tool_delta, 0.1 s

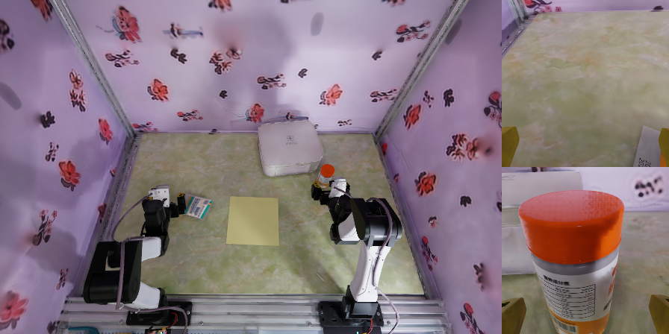R 315 940 548, -7 19 98, 100 0 7, 85. L -319 910 470, -13 40 91, 99 6 11, 93. Camera 985, 0 83 55, 100 0 0

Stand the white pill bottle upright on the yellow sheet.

R501496514500502501501 L500500500
